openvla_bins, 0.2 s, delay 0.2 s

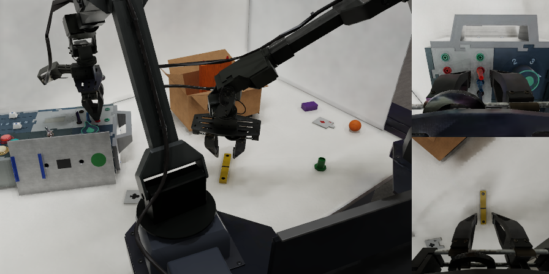R 48 36 880, 5 66 75, 98 10 -15, 33. L -280 -67 941, 0 83 56, 19 55 -81, 28. Camera 586, 0 -83 -56

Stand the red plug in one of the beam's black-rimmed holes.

128 128 128 128 128 128 129 129 128 128 128 128 128 108
